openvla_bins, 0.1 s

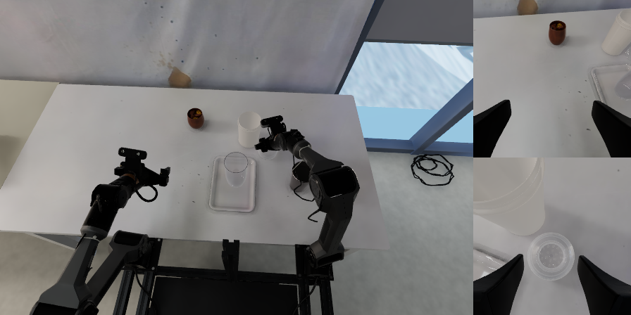R 138 -61 1046, -15 -1 99, 96 -25 15, 66. L -275 34 841, 15 -27 95, 98 18 -10, 99. Camera 964, 0 -50 -87

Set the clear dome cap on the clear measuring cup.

128 128 131 128 128 128 167 128 128 128 128 128 128 254
